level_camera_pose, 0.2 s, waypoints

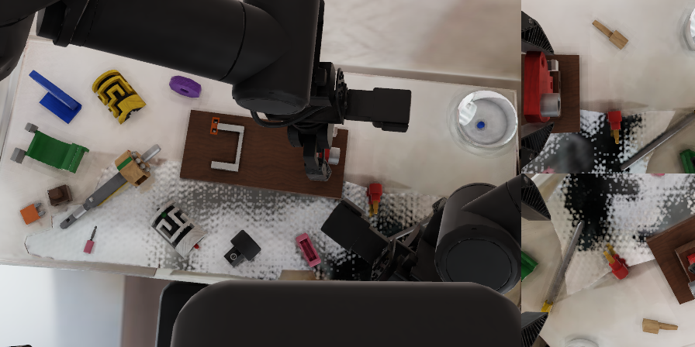R 239 783 76, 28 90 34, 54 -44 72, 101. L 103 789 210, 25 97 -5, -14 -1 -99, 78. Camera 855, 0 98 21, 100 0 0
R560696269528590534554456572101 L526697302525597495486499401078

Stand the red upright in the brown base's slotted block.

R560696269528590534554456572100 L526699302525597495486499401036
